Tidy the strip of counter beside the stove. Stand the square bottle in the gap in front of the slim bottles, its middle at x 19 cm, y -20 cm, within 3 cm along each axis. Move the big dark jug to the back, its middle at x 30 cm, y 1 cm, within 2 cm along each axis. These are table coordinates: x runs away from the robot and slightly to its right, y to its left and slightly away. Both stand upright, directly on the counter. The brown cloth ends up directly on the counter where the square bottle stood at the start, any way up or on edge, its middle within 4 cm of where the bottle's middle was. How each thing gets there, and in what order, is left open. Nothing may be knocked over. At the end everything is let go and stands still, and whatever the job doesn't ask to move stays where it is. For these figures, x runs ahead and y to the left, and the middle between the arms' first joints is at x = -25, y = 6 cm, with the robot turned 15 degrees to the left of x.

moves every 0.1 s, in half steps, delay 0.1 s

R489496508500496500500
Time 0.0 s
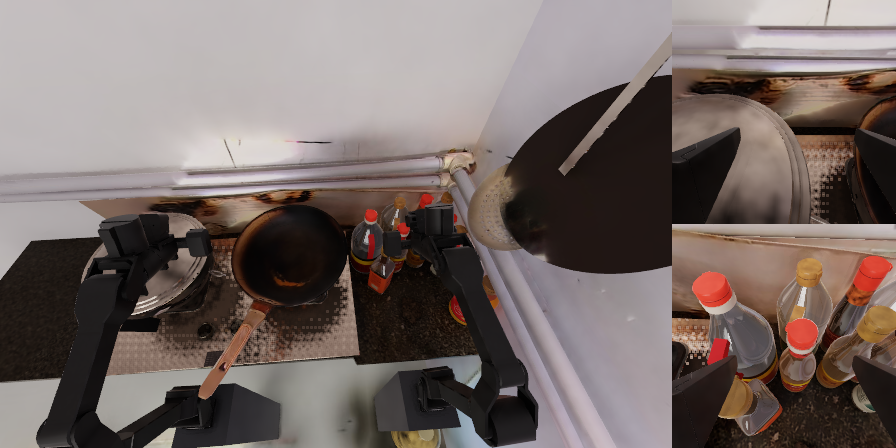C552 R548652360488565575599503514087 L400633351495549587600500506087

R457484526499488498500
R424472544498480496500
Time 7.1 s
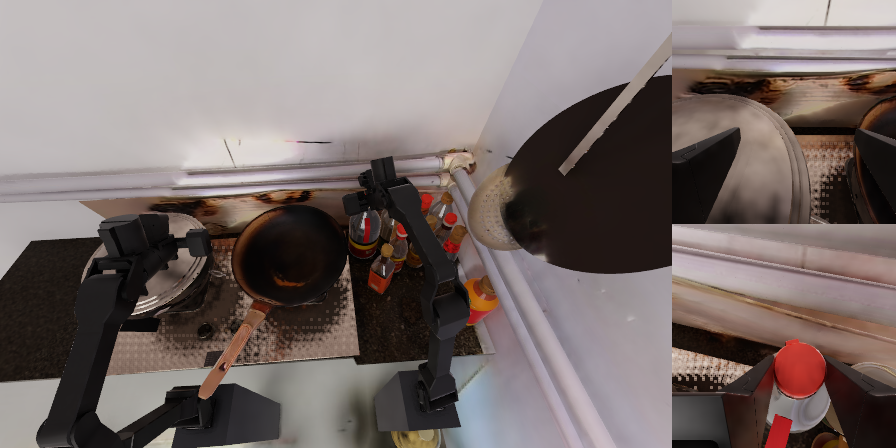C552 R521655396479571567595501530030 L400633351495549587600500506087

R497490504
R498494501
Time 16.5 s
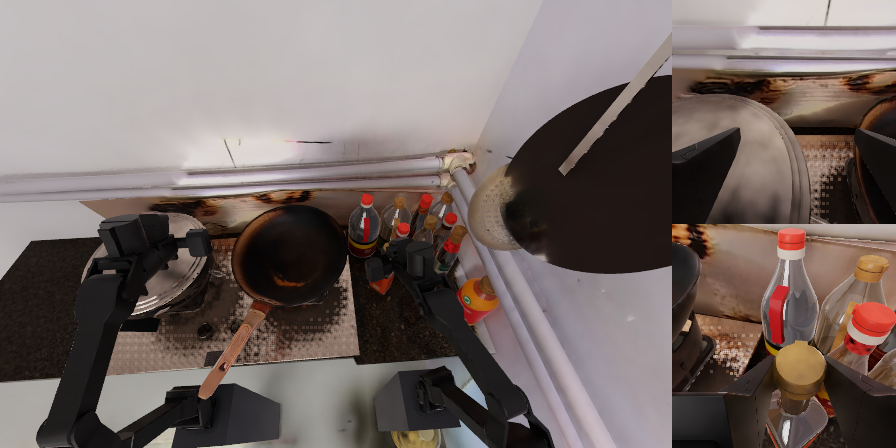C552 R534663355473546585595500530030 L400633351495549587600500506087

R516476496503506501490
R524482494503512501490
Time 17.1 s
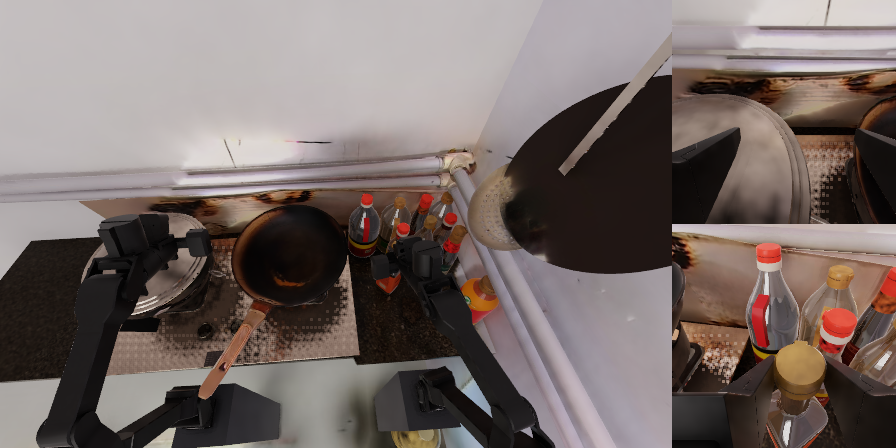C552 R539658353482545587598499521030 L400633351495549587600500506087

R527492492502514499490
R530496493502516499490
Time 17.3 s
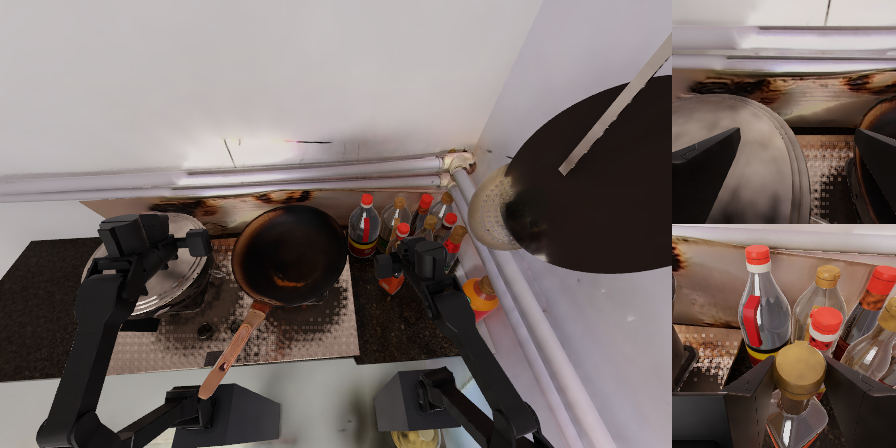C552 R542657352486545588599499516030 L400633351495549587600500506087

R530496493503516501490
R527496492501514502490
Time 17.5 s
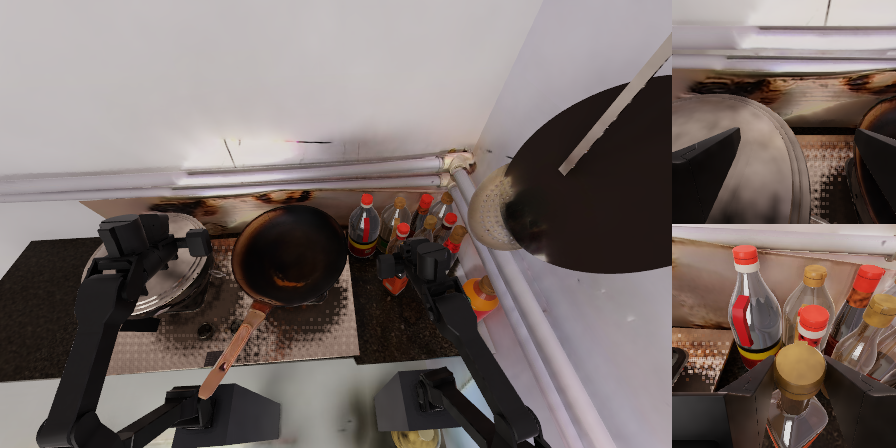C552 R545657352491545589599499511030 L400633351495549587600500506087

R528496496501512502490
R530496502502514499490
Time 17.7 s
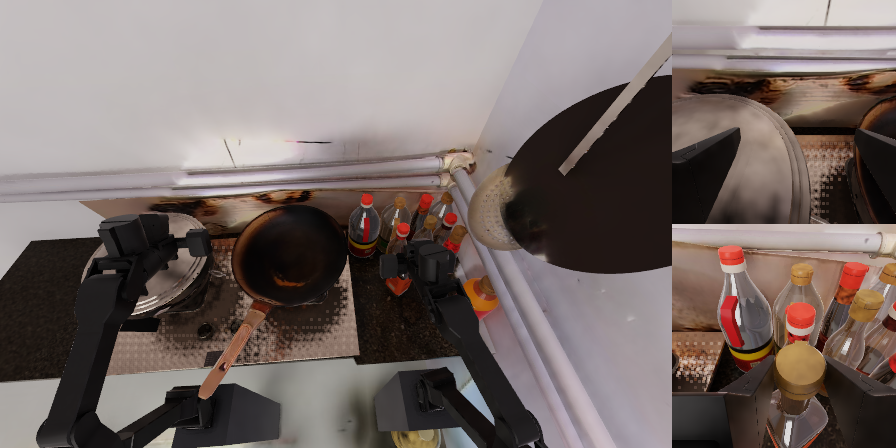C552 R548658351495545589600499506030 L400633351495549587600500506087

R531494503502514499490
R531494503503514501490
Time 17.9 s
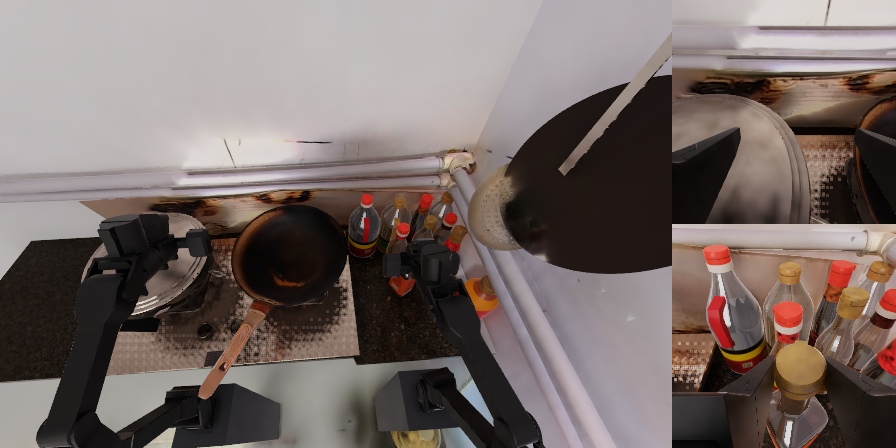C552 R552657351501545589600498500030 L400633351495549587600500506087

R530496504501514502490
R527498508501514502490
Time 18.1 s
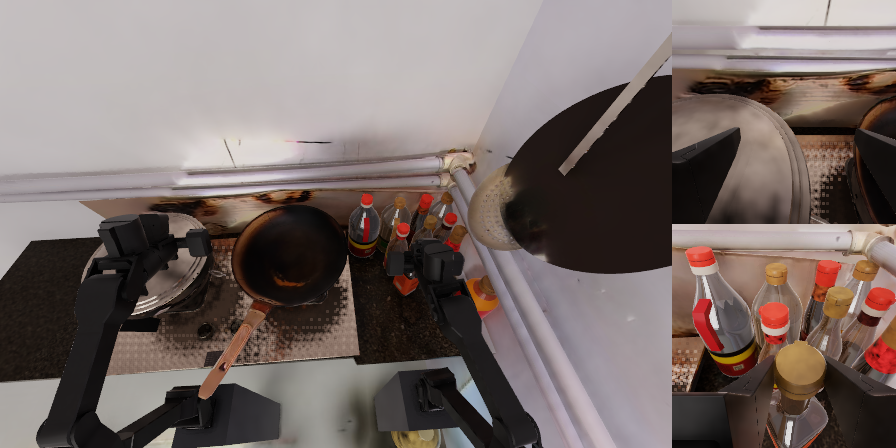C552 R554657351504545589600498496030 L400633351495549587600500506087

R529496512503514501490
R528496514502512499490
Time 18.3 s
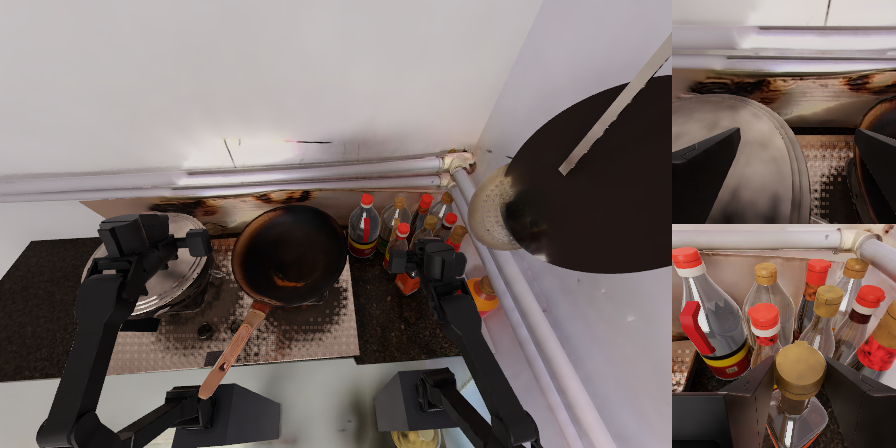C552 R556658352508545589600499492030 L400633351495549587600500506087

R528496514502512499490
R527494513501512502490
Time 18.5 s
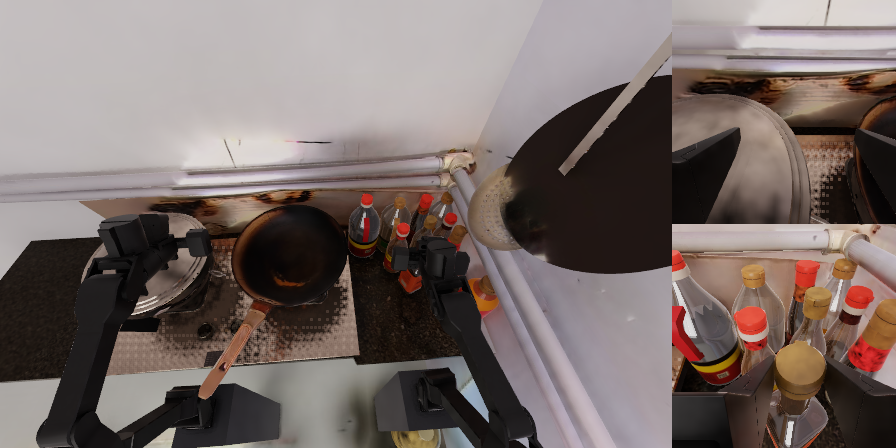C552 R559658354512545588599498488030 L400633351495549587600500506087

R525494512501510502490
R516494509503508501490
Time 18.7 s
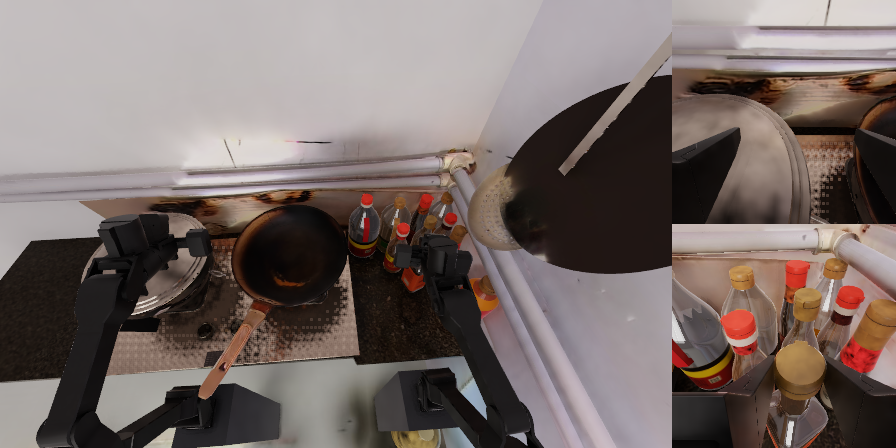C552 R562658355515546588599499484030 L400633351495549587600500506087

R514500509502506499490
R515502510502506499490
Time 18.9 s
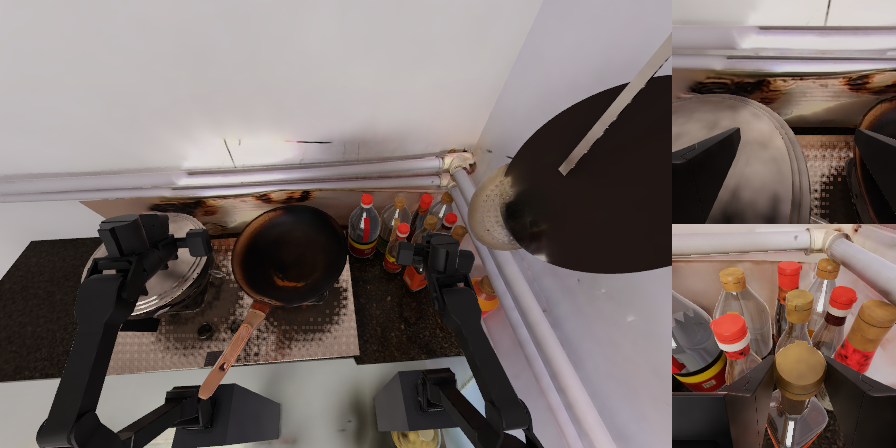C552 R564658356517545587598498481030 L400633351495549587600500506087

R515506510502506499490
R514506509500506500490
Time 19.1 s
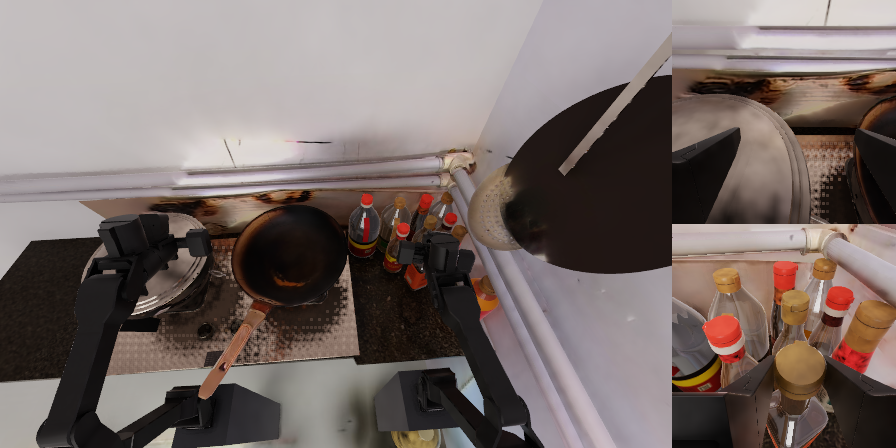C552 R565659357519545587598498479030 L400633351495549587600500506087

R511502508
R511500508503504501490
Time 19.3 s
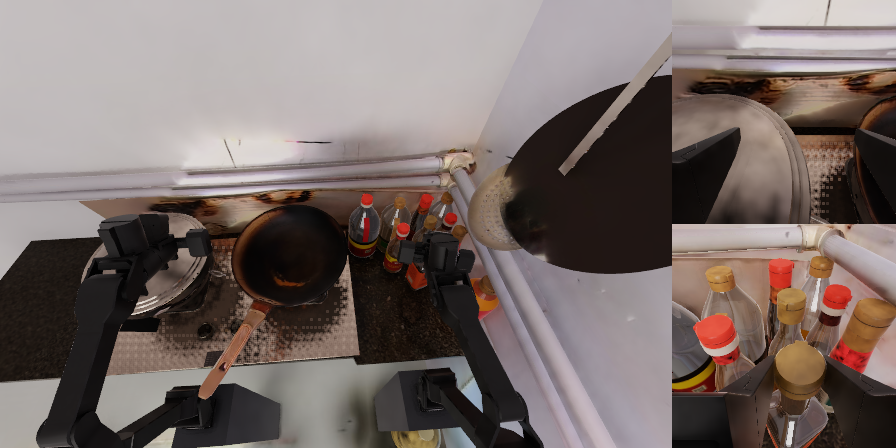C552 R566660357521546586597498478030 L400633351495549587600500506087

R511500508
R508500507503504501490
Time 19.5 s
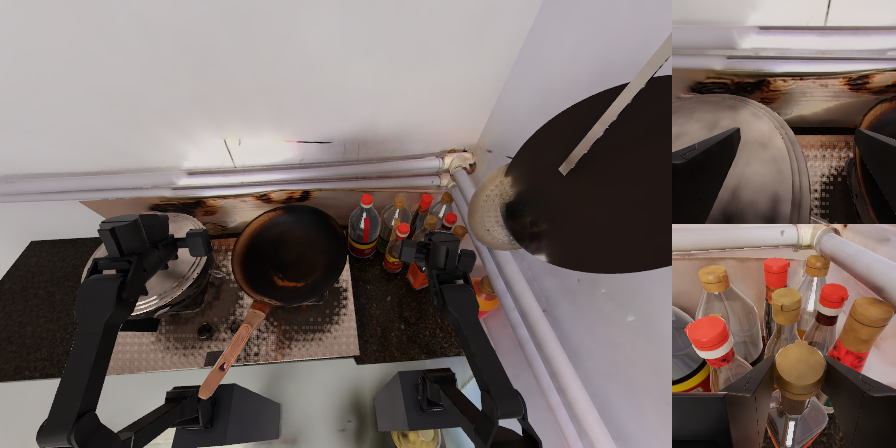C552 R567660358522545586597498476030 L400633351495549587600500506087

R509500504
R506500503500504500490
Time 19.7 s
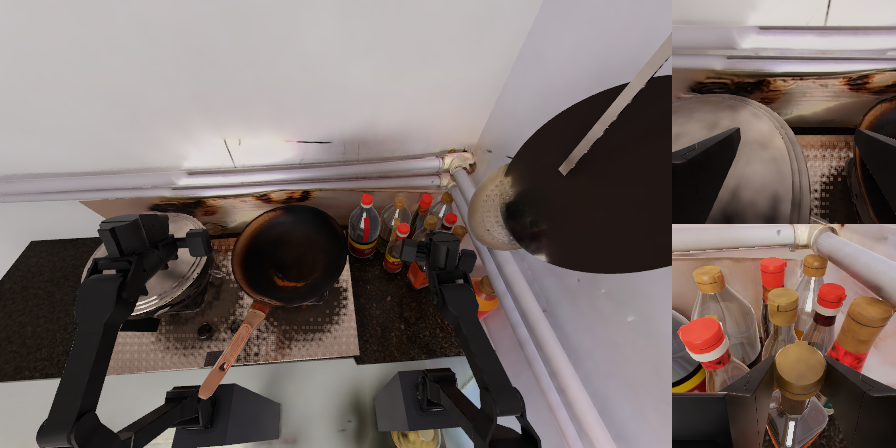C552 R568661359523545586597498475030 L400633351495549587600500506087

R505500504
R502504504
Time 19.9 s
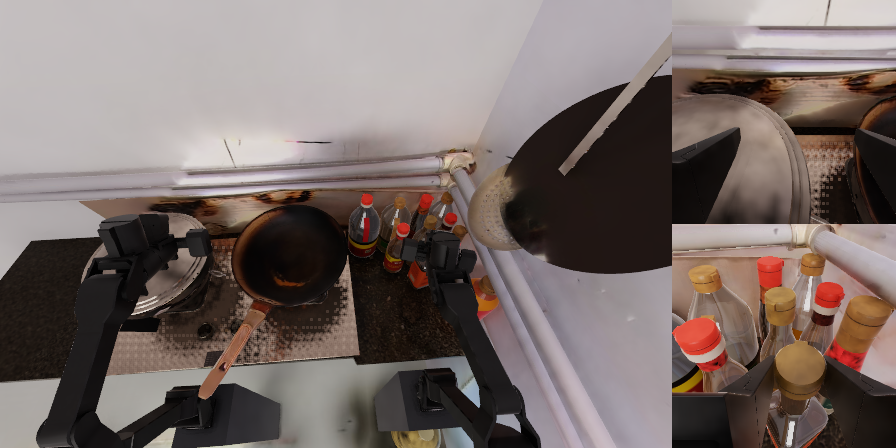C552 R569661359524546586597498474030 L400633351495549587600500506087

R502506504
R501504502
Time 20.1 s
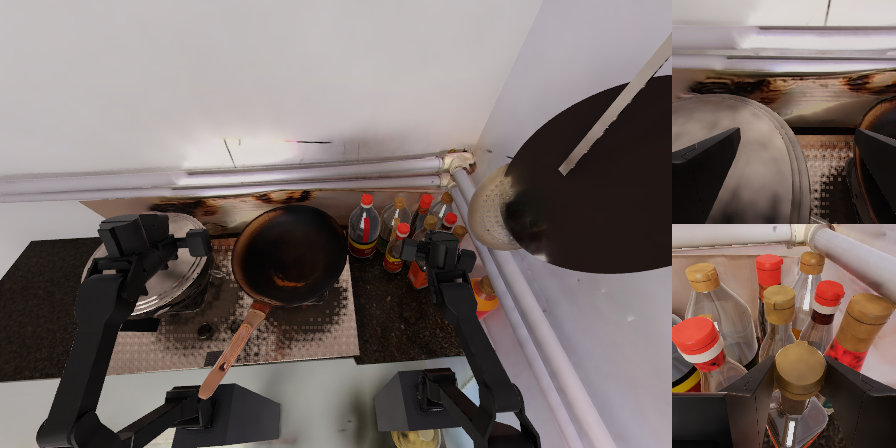C552 R569662359524546586596498474030 L400633351495549587600500506087

R501504502
R501504502
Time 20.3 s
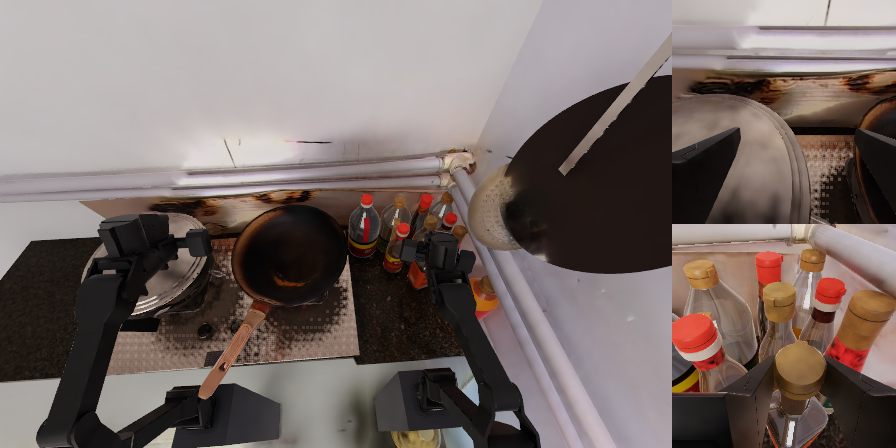C552 R569663359524546586596498474030 L400633351495549587600500506087

R502506504
R499504503
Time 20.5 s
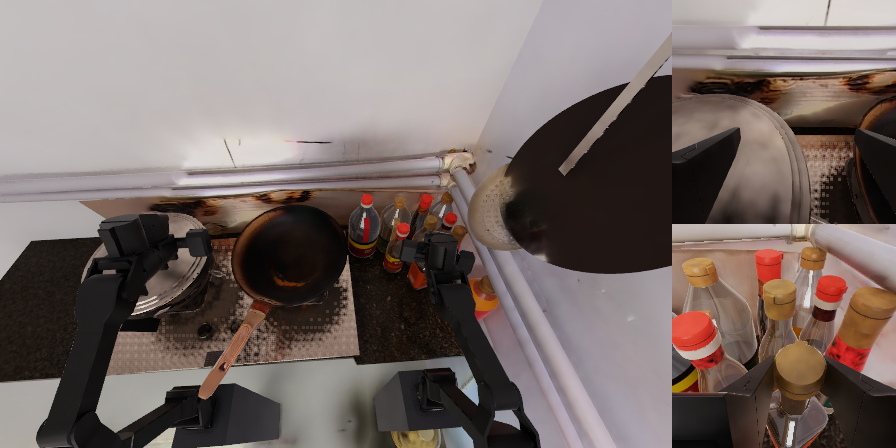C552 R569664360524545586596498474030 L400633351495549587600500506087

hold
hold
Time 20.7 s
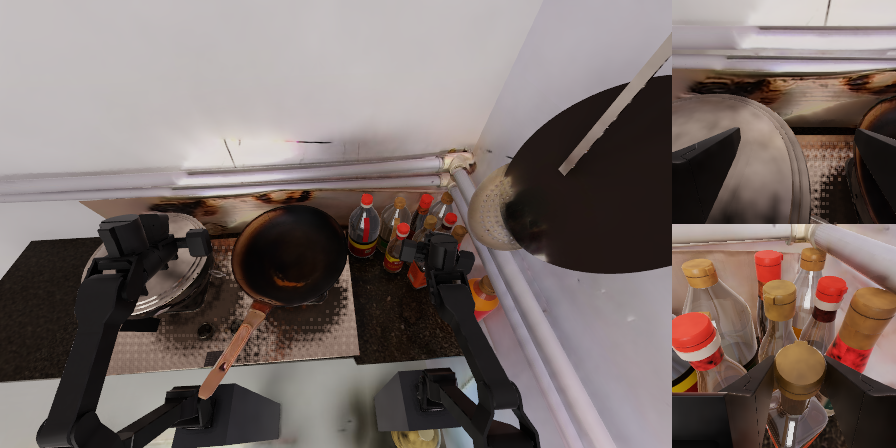C552 R569664360524545586596498474030 L400633351495549587600500506087

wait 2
R500500500500500500540
R500498500502500499540
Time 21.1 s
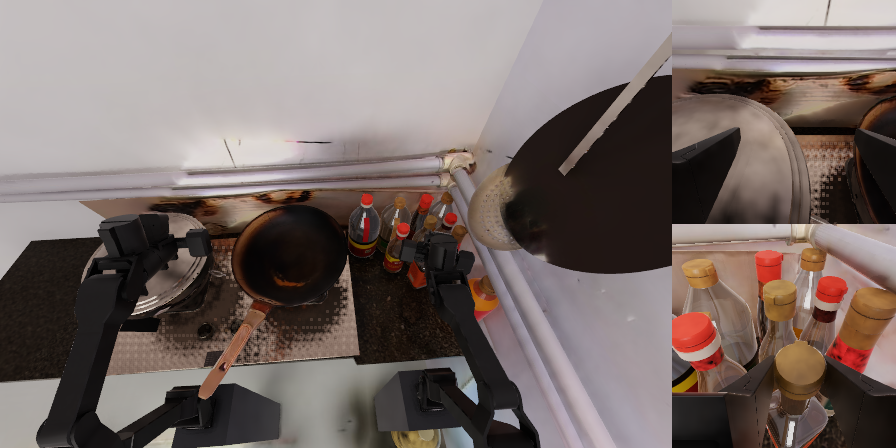C552 R569664360524545586596498474031 L400633351495549587600500506087

R500500500500500500540
R500502500500500500528
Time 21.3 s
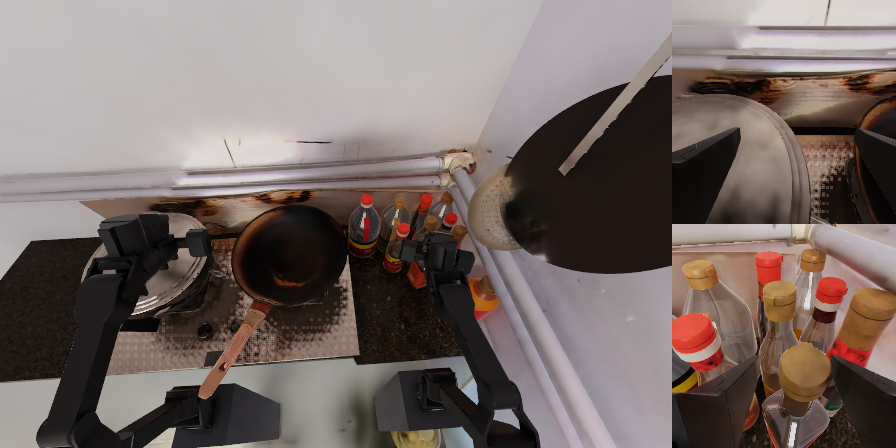C552 R569664360524544586596499474063 L400633351495549587600500506087

R500500500500500500508
R500500500500500500505
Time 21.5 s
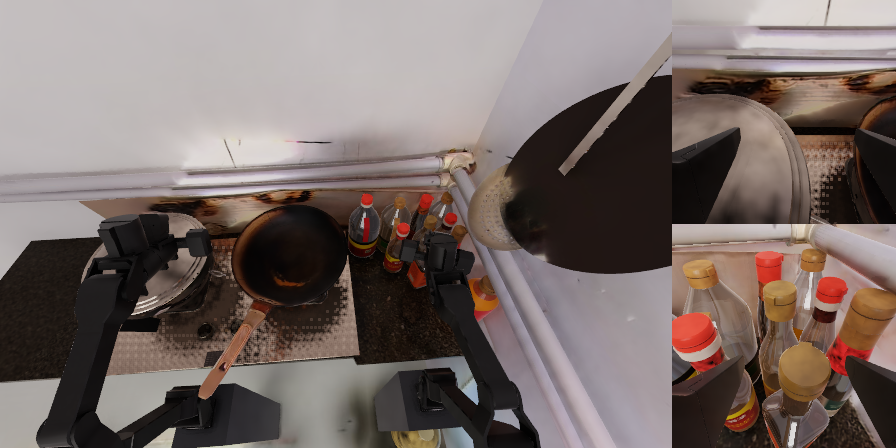C552 R569664360524544586596499474079 L400633351495549587600500506087

hold
hold
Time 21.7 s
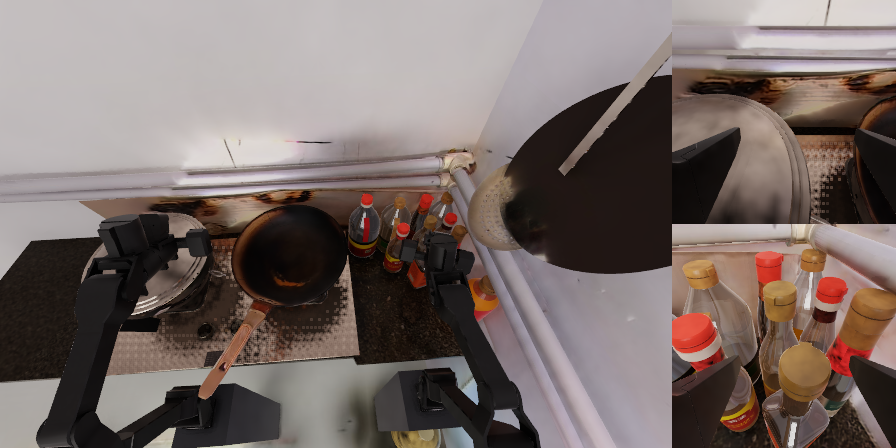C552 R569664360524544586596499474082 L400633351495549587600500506087

hold
R500500496
R498500492500498500500
R499500489
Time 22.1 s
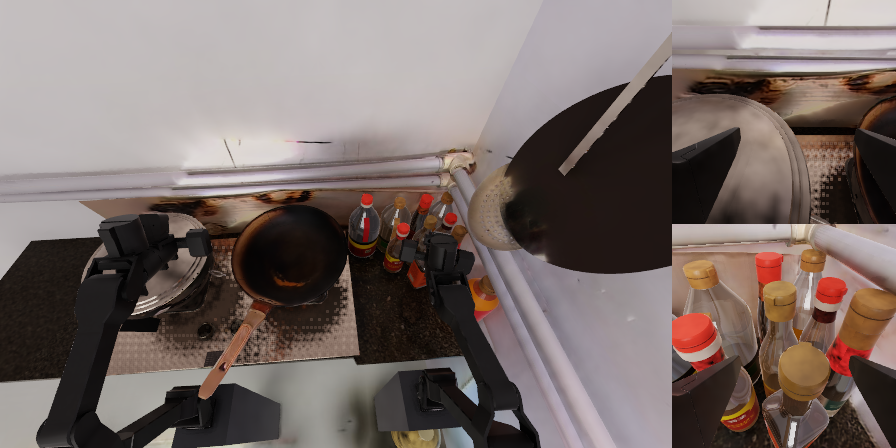C552 R569664359524544586596499474082 L400633351495549587600500506087

R499502489500496500500
R497500490
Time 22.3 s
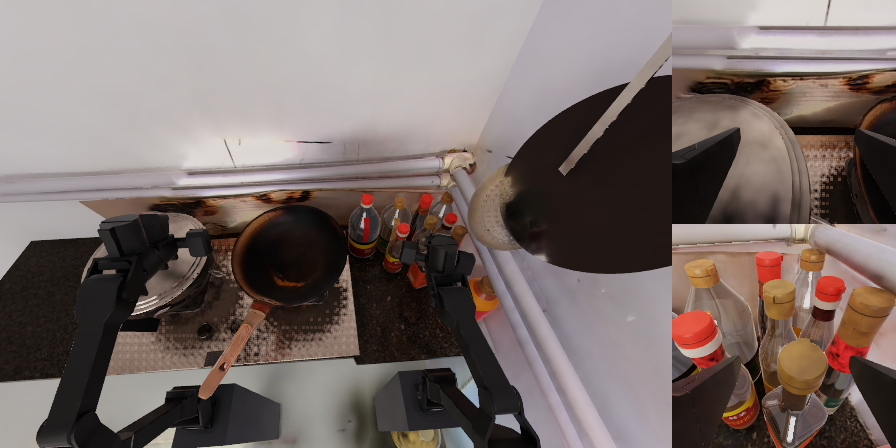C552 R569664358524544587597499474082 L400633351495549587600500506087

R497500490
R498500492
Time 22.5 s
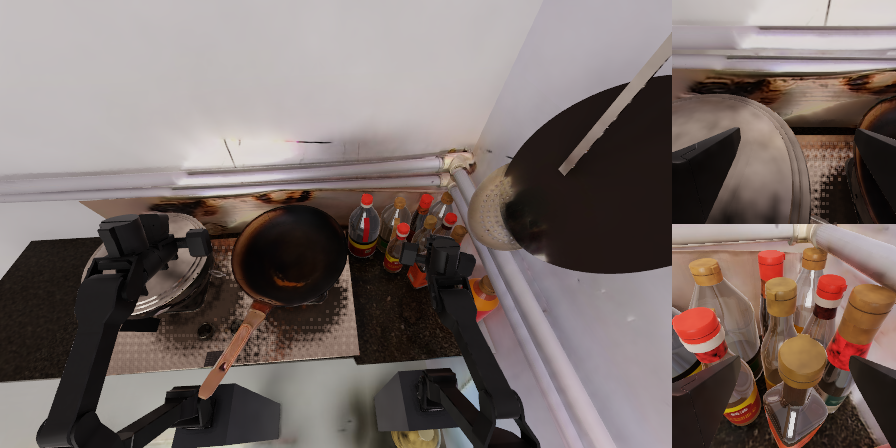C552 R568664357522544587597499476082 L400633351495549587600500506087

R498500492500498500500
R498500492
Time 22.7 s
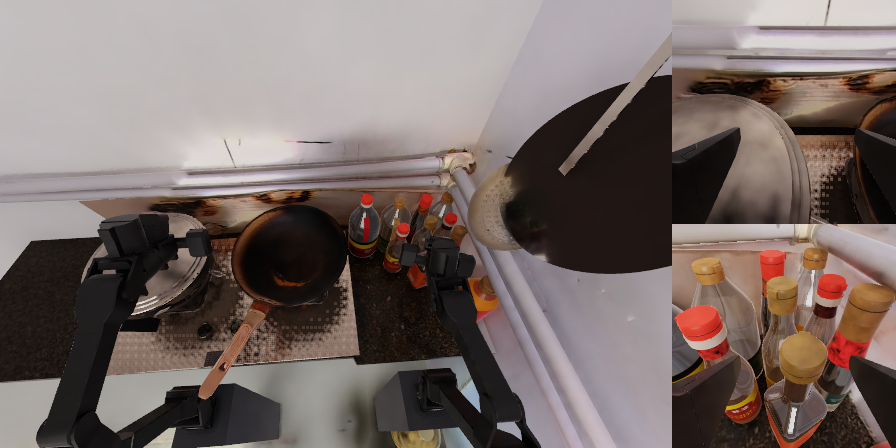C552 R568664357522544587597499476082 L400633351495549587600500506087

R495500491500496500500
R498502492
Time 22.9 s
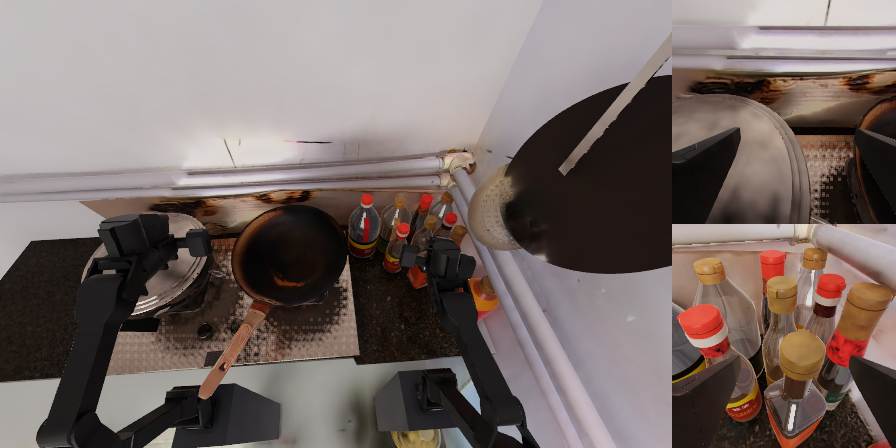C552 R568664356521544587597499476082 L400633351495549587600500506087

R498502492
R500500491499498498500
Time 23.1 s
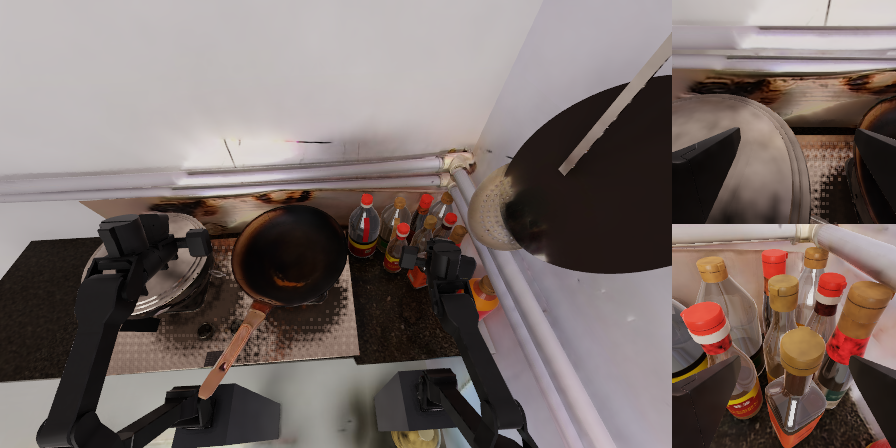C552 R567664355521544587597499477082 L400633351495549587600500506087

R497502495
hold
